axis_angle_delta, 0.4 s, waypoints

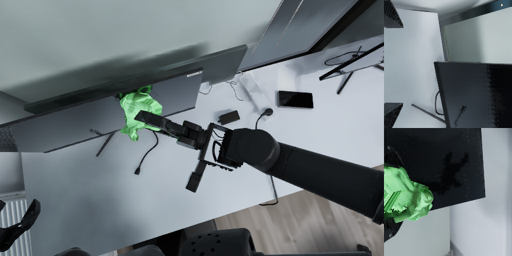R 353 -141 418, 57 82 8, -5 -6 100, 64. L 271 336 197, 80 -21 -56, -25 -97 1, 108. Camera 198 -231 871, 20 -7 -98, -28 -96 1

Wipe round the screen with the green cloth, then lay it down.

right position: -0.3 8.6 0.1; rotation: 0.61 0.18 0.77 0.2; gripper: 2.5
